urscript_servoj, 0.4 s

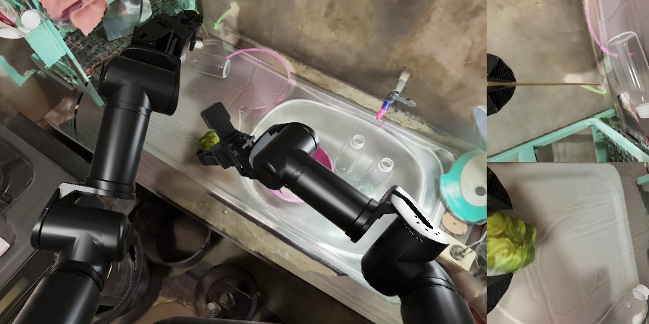R joints -55 -11 64 -70 -57 47 -11, 583 79 161, 51 44 -74, 66 -75 0, 70. L joints -59 1 -14 -57 164 -36 27, 800 114 387, 86 -33 -39, 46 84 28, 3. Camera 136 -13 986, 43 1 -90, 2 -100 0
servoj([-0.9608, -0.1909, 1.1223, -1.2264, -0.9999, 0.8264, -0.1981]) # right
rq_move(65) # right
servoj([-1.0348, 0.0148, -0.2387, -0.9953, 2.8648, -0.6339, 0.4785]) # left
rq_move(246) # left

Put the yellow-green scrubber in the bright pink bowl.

servoj([-0.9175, -0.3515, 1.0617, -1.4072, -1.0765, 0.8910, -0.2547]) # right
rq_move(175) # right
rq_move(255) # left
